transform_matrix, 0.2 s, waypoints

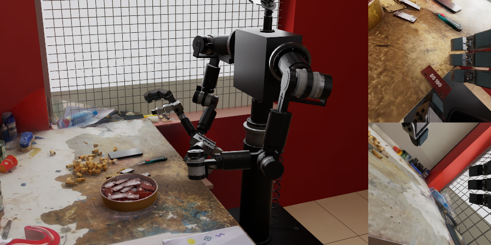R 339 -477 155, 93 -3 -37, 3 100 -1, 114, tips -112 -40 144, -161 -173 131, -136 -196 131, -109 -214 123. L 282 78 31, 41 -1 -91, 8 -100 5, 49, tips -112 62 133, -113 119 134, -88 137 134, -65 156 127. Camera 938 1678 887, -32 -88 -34, -94 34 0
right matrix: -0.373 0.030 0.927 0.339 0.001 1.000 -0.031 -0.477 -0.928 -0.011 -0.373 0.155; gripper: 0.114; thumb: -0.112 -0.040 0.144; index: -0.161 -0.173 0.131; middle: -0.136 -0.196 0.131; ring: -0.109 -0.214 0.123
left matrix: 0.907 0.082 0.414 0.282 0.095 -0.995 -0.012 0.078 0.411 0.050 -0.910 0.031; gripper: 0.049; thumb: -0.112 0.062 0.133; index: -0.113 0.119 0.134; middle: -0.088 0.137 0.134; ring: -0.065 0.156 0.127

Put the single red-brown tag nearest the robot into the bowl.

right matrix: -0.373 0.030 0.927 0.339 0.002 0.999 -0.032 -0.477 -0.928 -0.010 -0.373 0.155; middle: -0.136 -0.195 0.131
left matrix: 0.912 0.020 0.410 0.275 0.057 -0.995 -0.076 0.070 0.406 0.093 -0.909 0.033; gripper: 0.048; thumb: -0.112 0.063 0.133; index: -0.113 0.118 0.134
